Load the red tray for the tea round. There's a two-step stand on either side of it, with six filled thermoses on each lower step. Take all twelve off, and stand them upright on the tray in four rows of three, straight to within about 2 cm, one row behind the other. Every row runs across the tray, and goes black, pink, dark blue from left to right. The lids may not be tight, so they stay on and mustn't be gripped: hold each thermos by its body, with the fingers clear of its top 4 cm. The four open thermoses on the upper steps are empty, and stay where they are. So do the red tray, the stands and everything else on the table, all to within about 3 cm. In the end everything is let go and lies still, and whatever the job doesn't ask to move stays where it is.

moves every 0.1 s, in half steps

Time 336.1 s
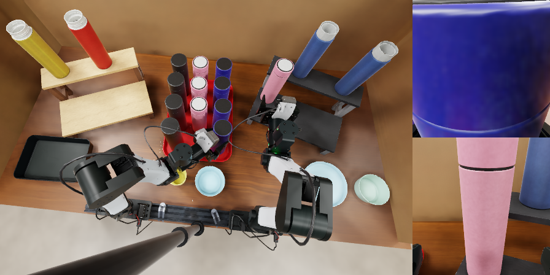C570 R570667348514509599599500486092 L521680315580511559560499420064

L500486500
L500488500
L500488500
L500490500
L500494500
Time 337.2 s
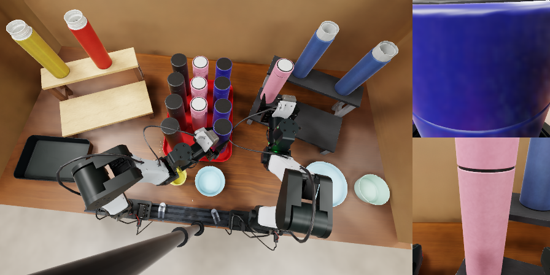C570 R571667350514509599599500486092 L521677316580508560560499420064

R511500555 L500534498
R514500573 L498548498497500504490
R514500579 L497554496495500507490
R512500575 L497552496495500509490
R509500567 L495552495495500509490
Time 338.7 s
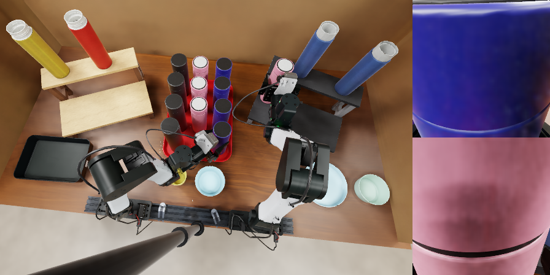C570 R575667371514509599599500486092 L521683316580509560560499420064

L498504500
L498504500
L498504498
L498504498
L498504500
L498504500
L498504500
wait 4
R500500500500500500460 L500504500498500500530
R500500500500500500460 L500504500498500500530
R500500500500500500460 L500502500498500500524
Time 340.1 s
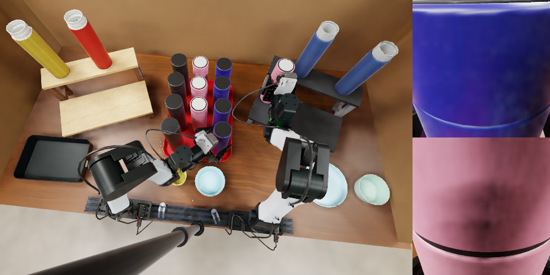C570 R575667371514509599599500486064 L521683315580509560560500420093

R502502500500500500460
R502502500500500500460
R502502500500500500460
R502490500 L493500495
R502480500 L489498491
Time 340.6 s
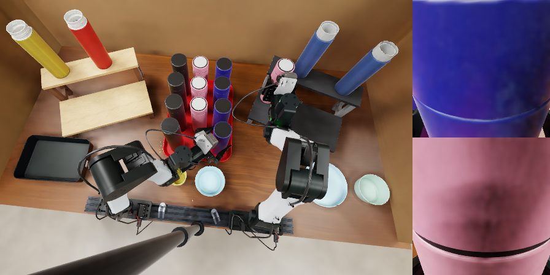C570 R575667371514509599599500486064 L520684315580509560560500420093

R499462496 L475490479497500504500
R496444488 L464476470496498503500
R485436462 L459458465500490498500
R472430441508502499490 L460458459500484498500
R454424407512502496490 L456468457498478500500
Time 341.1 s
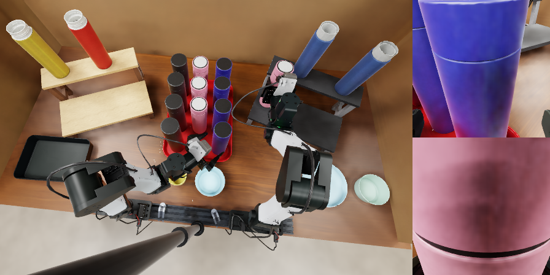C570 R572667366514516598599500486064 L512683307577517562562501422093

R441414385516502496490 L449468462498470498500
R436410363518502498490 L440468470498462498500
R435414355518504498490 L432470473498458498500
R436426351518506498490 L419466478497452496500
R438436351516506500490 L409466482499450494500
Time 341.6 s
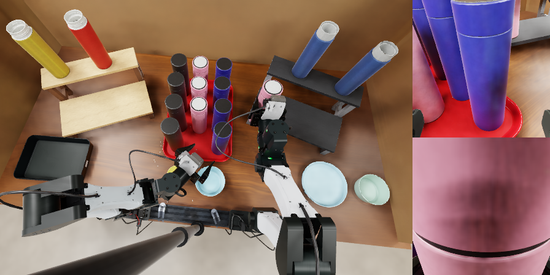C570 R556658339511516598599498489064 L501680297564523574575505434093

R440444352516508500490 L402464491499448490500
R445448354516510502490 L399468499499448490500
R452450365517512504490 L396468508498450488500
R464456376517514504490 L397468513498454486500
R476462396515516506490 L396468522500456484500
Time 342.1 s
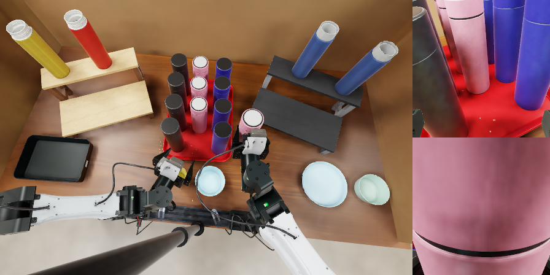C570 R538653313505513599600496496064 L484677295543525587589508454093

R487472413513518506490 L396468526500460484500
R484478427509518507490 L388468535500460486500
R477480432509516507490 L381468544498460486500
R453476446507514509490 L385468549500462486500
R432468458508510511490 L397470548500470488500
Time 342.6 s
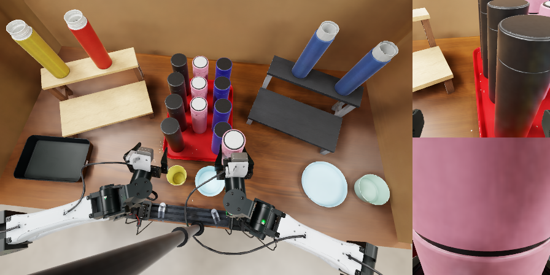C570 R521652296498511599600492503064 L456672304515524596599501485093

R412468489508512513490 L419478543501482494500
R403468515509512519490 L436488539500492502500
R411484548508512515490 L452496536499500506500
R420502565505510509490 L460498535501504506500
R446528578503508504490 L466496535503508504500
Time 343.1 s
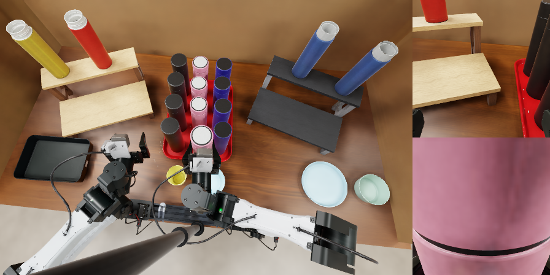C570 R500654302502508600600498498064 L437669313495522598600499505093

R460548582 L468498536503510506500
R477570574 L467496539505510505500
R486584564 L465502541503510506500
R496588547499494494490 L470508536501512506500
R502592534497494490490 L478510531501514504500
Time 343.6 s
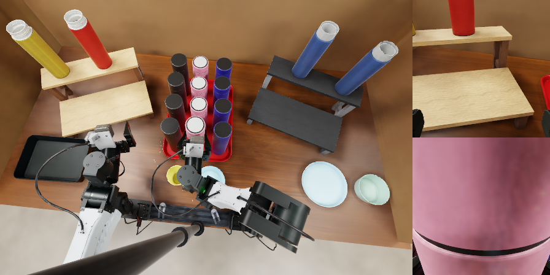C570 R495670316505507600600501495064 L423667321487516598599499513093

R505564522497494492490 L493508523501516504500
R504542514499496494490 L502508516498516502500
R505514507 L509506509498514502500
R506504503 L511502505500510502500
R508496503 L510500503500508502500
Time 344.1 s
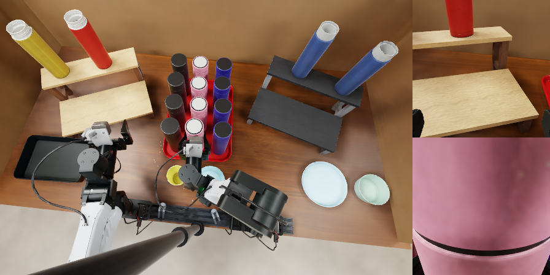C570 R495678318504508600600498497064 L422668323491516598600500509093

R510494503 L506500501
R510494503 L506500501
R510494503 L504500501
R508494501
R504494499
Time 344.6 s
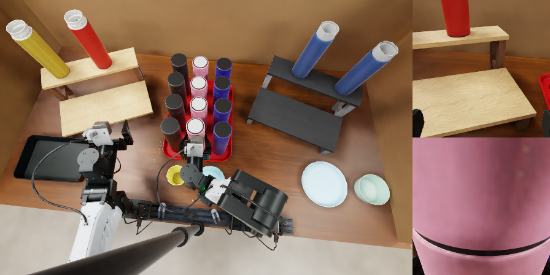C570 R496679318504508600600497497064 L422668323493516598600500507093

R500492500
R500492500
R500492500
R500492500
R502492500
R502492500
R500494500
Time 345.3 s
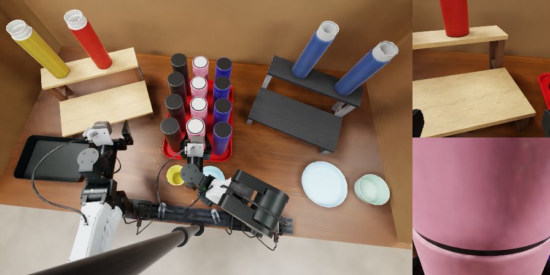C570 R496678318503508600600497497064 L422668323494516599600501506093

hold
hold
hold
R500508500
R500516500
R500528500
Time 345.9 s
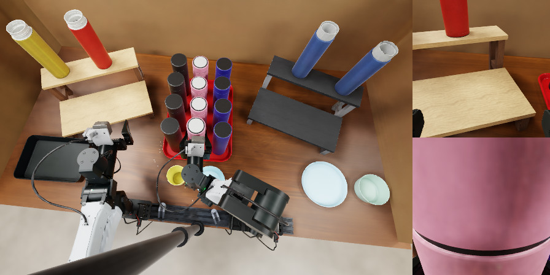C570 R496676318503505600600501497064 L422668323494516599600501506093

R502544500495500495490
R502550500493500491490
R502546500495500491490
R500538500495500495490
R500538500495500493490
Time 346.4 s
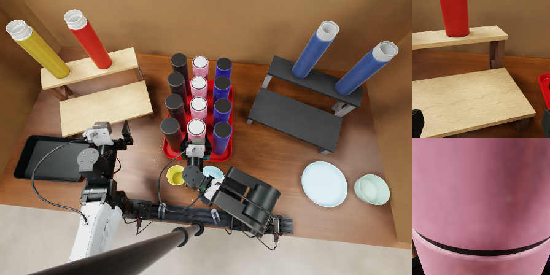C570 R496680318503505600600501497064 L422668323494516599600501506093

R500534500495500493490
R500530500495500493490
R502528500495500493490
R502526500495500493490
R502526500495500493490
